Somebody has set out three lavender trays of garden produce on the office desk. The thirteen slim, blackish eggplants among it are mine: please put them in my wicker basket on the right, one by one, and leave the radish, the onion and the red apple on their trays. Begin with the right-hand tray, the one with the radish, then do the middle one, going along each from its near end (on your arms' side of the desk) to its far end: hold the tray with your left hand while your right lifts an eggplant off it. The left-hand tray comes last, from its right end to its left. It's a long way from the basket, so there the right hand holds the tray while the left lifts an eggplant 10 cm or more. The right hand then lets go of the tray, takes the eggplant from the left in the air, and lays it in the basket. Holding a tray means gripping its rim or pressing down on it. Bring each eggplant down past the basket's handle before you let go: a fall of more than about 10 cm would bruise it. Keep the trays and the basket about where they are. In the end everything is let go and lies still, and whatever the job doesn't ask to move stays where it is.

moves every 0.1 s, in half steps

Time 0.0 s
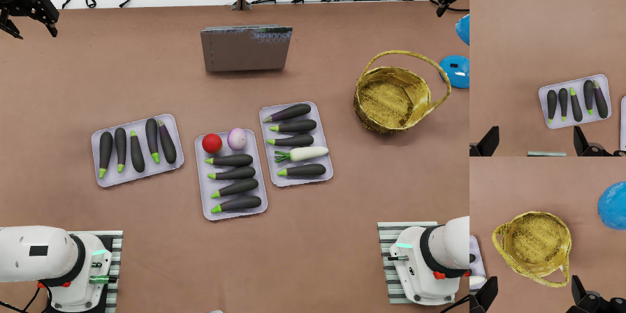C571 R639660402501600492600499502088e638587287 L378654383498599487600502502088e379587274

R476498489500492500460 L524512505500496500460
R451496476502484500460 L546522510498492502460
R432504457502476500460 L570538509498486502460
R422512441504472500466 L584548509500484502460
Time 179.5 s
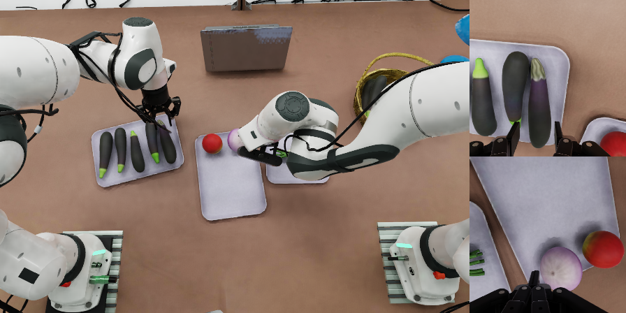C571 R510733344480597514405477520000e606599296 L438733360498595469594513531045e397597295

R402518486504494506500
R418516489504496506500
R416518489504496504500
R412520489504496504500
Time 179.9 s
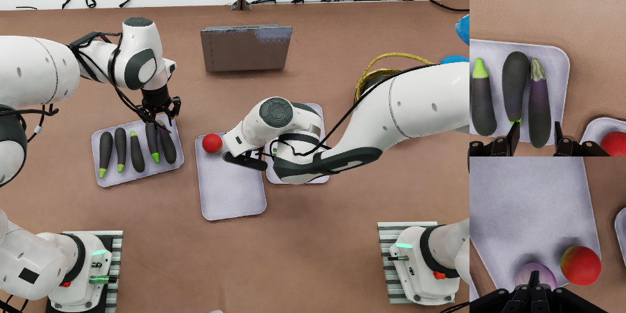C571 R499735341477596513405475517000e601603299 L438733360498595469594513531045e397597295

R402520486504494504500
R420518491504496504500
R418520491504496504500
R414520491504496504500
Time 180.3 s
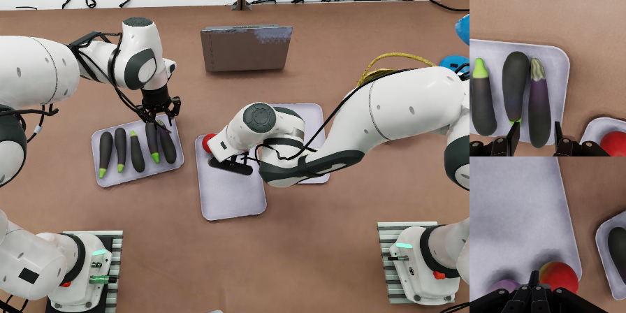C571 R486737338473596512405472514000e594608301 L438733360498595469594513531045e397597295

R404520486504496504500
R420518489504496502500
R416520487506496502500
R412520487506496504500
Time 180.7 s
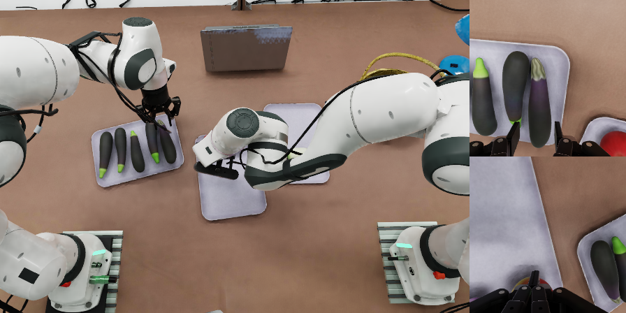C571 R475738334471595511405470512000e589614302 L438733359498595469594513531045e397597295

R403520484506496504500
R418518491506496504500
R414520491504496504500
R410522491504496504500
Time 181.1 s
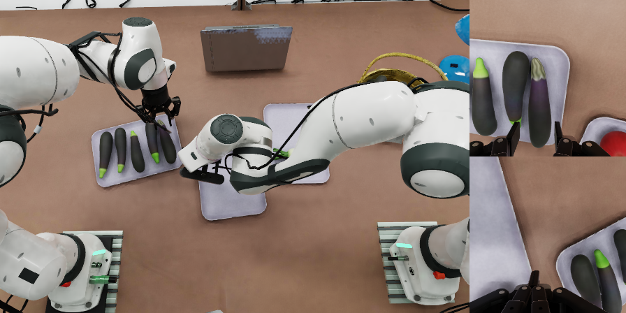C571 R464740331468594510406467510000e583621302 L438733359498595469594513531045e397597295

R402522486506496504500
R416520489506496504500
R412520487506494504500
R408522487506494504500
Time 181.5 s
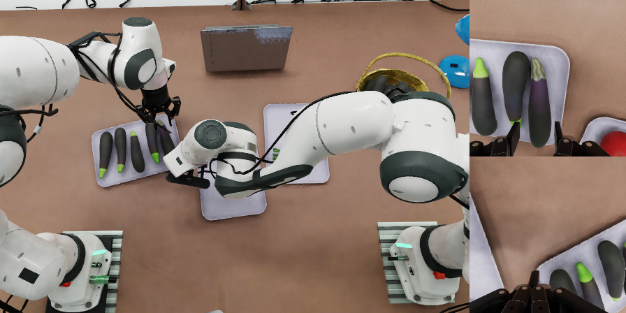C571 R453742328466594509407465509000e577629302 L438733359498595469594513531045e397597295

R404520488506494504500
R418518491506494504500
R424518495506494504500
R432516499506494502500
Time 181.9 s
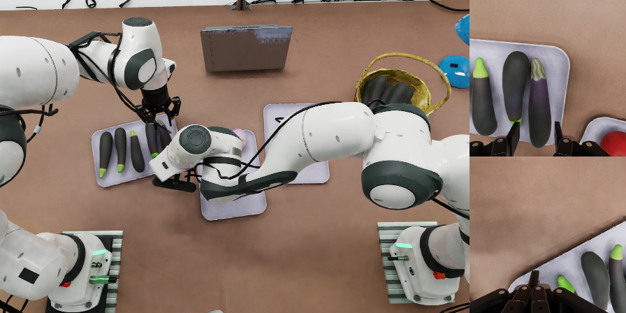C571 R443744326464593508407463507000e572637300 L438733359498595469594513531045e397597295

R436514502506494502500
R442512500506496502500
R448510500506496502500
R456510498
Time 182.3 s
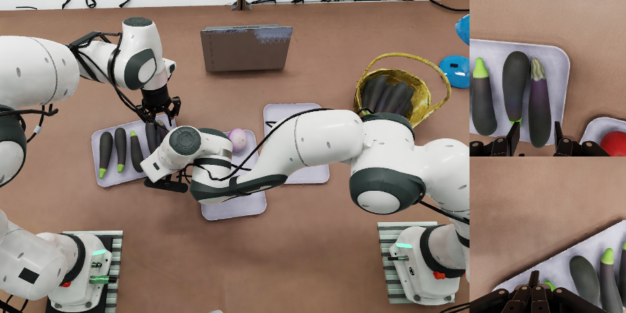C571 R436746326463593509407463506000e569644299 L438733359498595469594513531045e397597295

R460508496
R464508497
R466506497
R466506497
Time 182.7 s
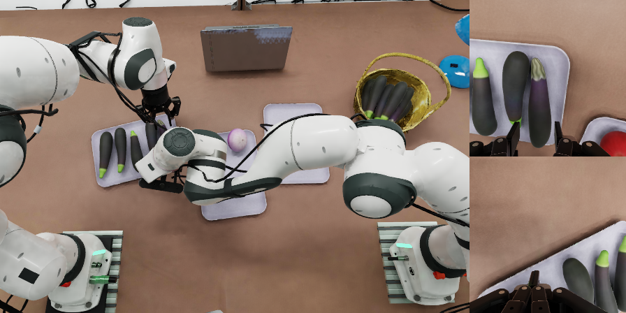C571 R433746326463593509407463506000e567648298 L438733359498595469594513531045e397597295

R470506495
R476506495
R482506495
R486504495
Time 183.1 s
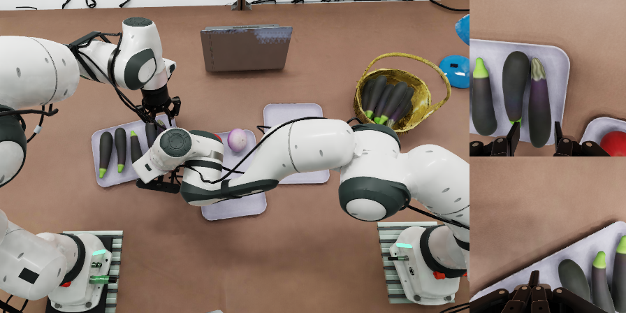C571 R431747327463592509408462506000e566651297 L438733359498595469594513531045e397597295

R488502496
R490502494
R492502496
hold
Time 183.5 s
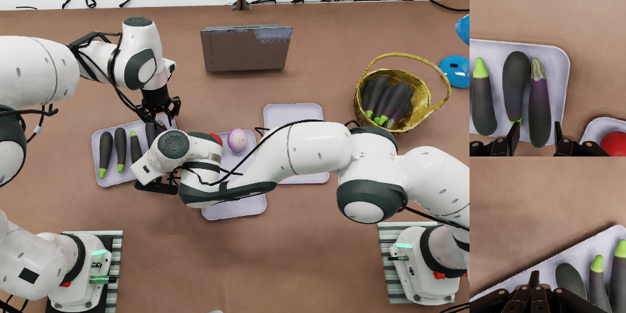C571 R430747325463592509408462505000e565653296 L438733359498595469594513531045e397597295

hold
R502500504
R502498504
R504498502
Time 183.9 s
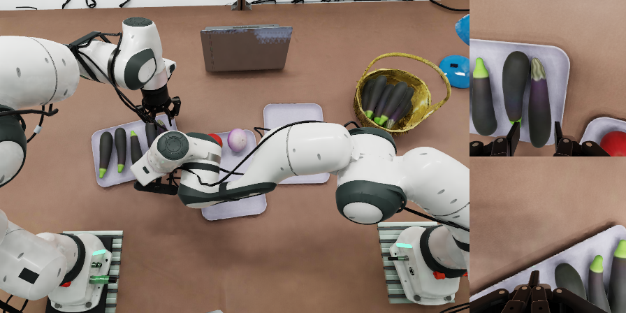C571 R429747326463592510408462504000e565654296 L438733359498595469594513531045e397597295

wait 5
R502508500 L504520504
R502516498 L510538508
R502522498 L508566498
R500526498 L508586490
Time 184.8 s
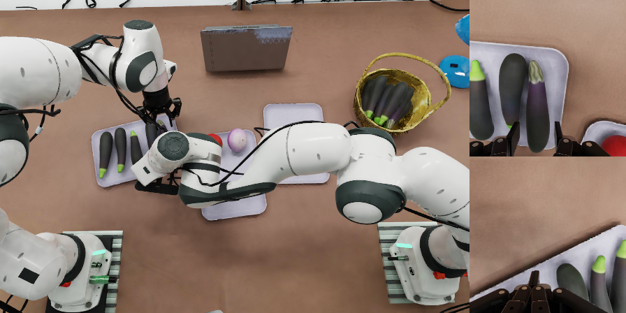C571 R430748326463592510407463504000e565654296 L438736360498595470594512531045e397598296

R500522500 L506580488
R496516502 L505574484
R494510502 L505562484
R492506504 L503552484
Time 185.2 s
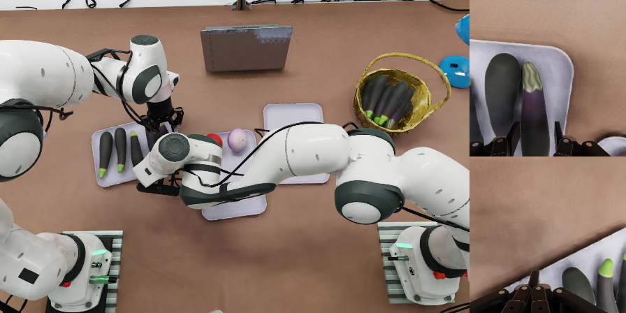C571 R431751325464593510407464504000e565655296 L438746357497595469594513531045e400601300

R492504504 L505540486
R492506504 L505534486
R492508504 L504530488
R492508504 L504528488
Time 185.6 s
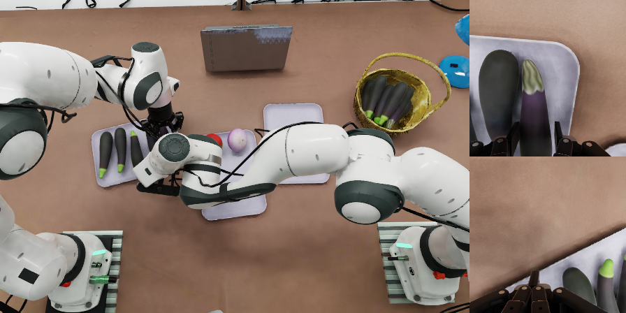C571 R431751325464593510407464504000e565655296 L438750355496595470594513531045e400602301

R492508504 L504526488
R492508504 L504522490
R494508502 L506518490
R494508502 L506514494498500496460
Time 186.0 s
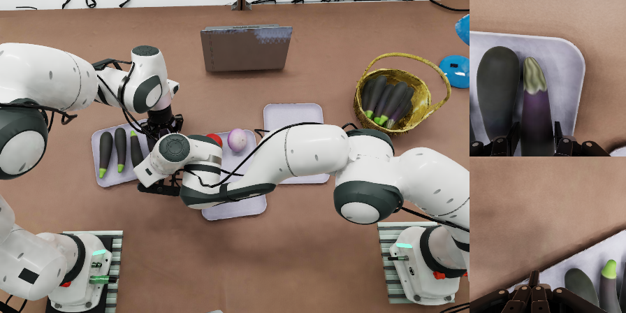C571 R431752325464593509407464504000e565656296 L437751354496595470594513531044e400602301

R496508502 L508512496498500496460
R496508502 L508510496498500496460
R498510500 L508510496498500496462
R500510500 L508510496498500496462
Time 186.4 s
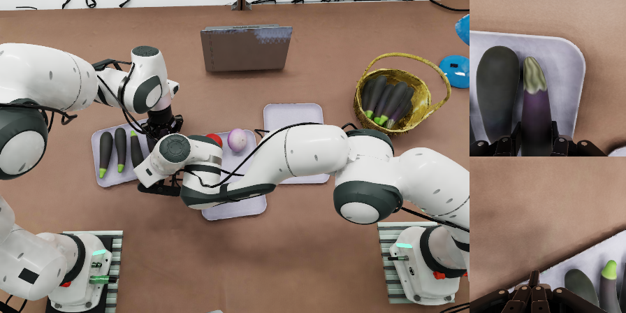C571 R431752325464593510407463504000e565656296 L437751354497595470594513531037e400602301

R500510500 L508508498498500496462
R500510500 L506508498
R502510500 L504508498
R502510500 L502508500
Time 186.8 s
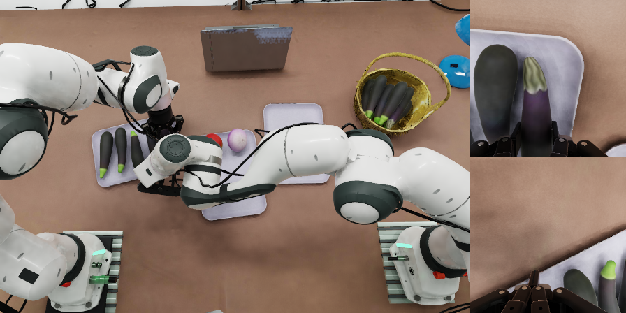C571 R430752325463593510407463504000e565656296 L438751354498595469594512531037e400602301

R502510500 L500508500
R502510500 L500508500
R504510500 L500508500
R506510500 L500508500
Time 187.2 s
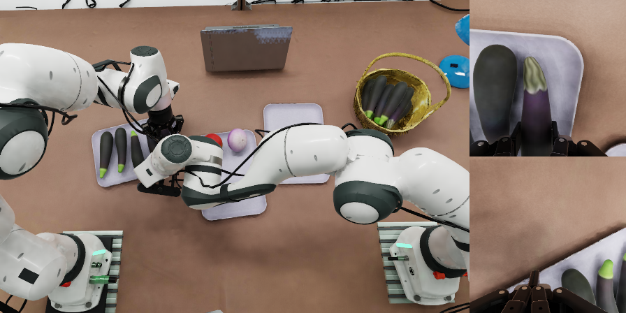C571 R430752326462592510408462504000e565656296 L438751353498595469594512531037e400602301

R506510500 L500508500
R508510498 L500508500
R508510498 L500508500
R508510498 L500508500
R508510498 L500508500
R508510498 L500508500
R508510498 L500508500
R508510498 L500508500
R508510498 L494480496
R508510498 L490452492
R508510498 L492424500
R508510498 L496394508
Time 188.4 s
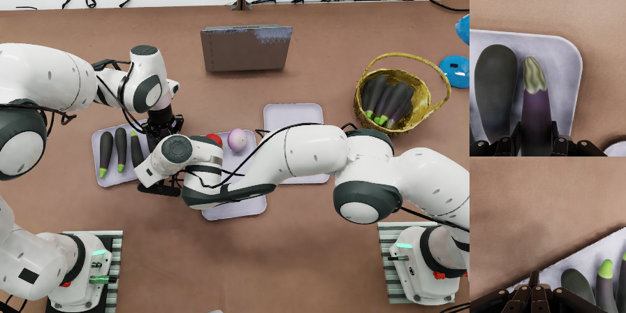C571 R430752326462592510408461504000e565656296 L438749354498595469595511531037e400601300

R508510498 L497372516498502500490
R508510498 L495388514
R508510498 L497390518500504500490
R508510498 L499394520500506500490
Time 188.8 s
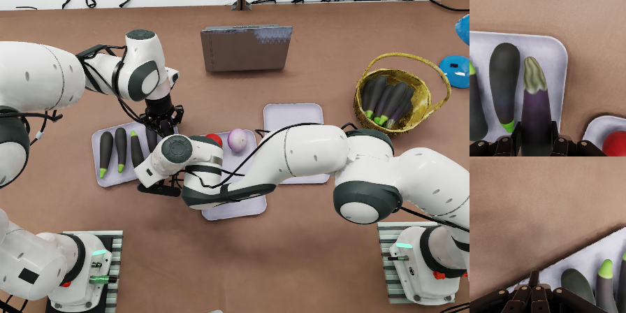C571 R430752326462592510408461504000e565656296 L441737356500595470595510529037e397597295

R508510498 L505388524498508500490
R508510498 L501404520498506502490
R508510498 L517410525500508502490
R508510498 L531416527500510502490
